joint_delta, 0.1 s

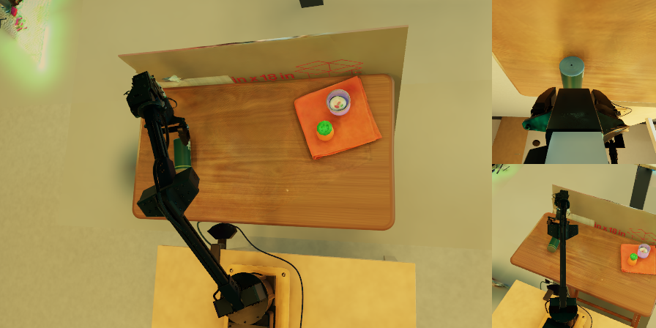R joints 25 49 -39 11 115 19, 327 188 72, -61 -6 -79, 11 -99 -1, 50. Camera 145 -252 879, 15 31 -94, 4 -95 -30

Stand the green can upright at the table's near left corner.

R505494510502490503501
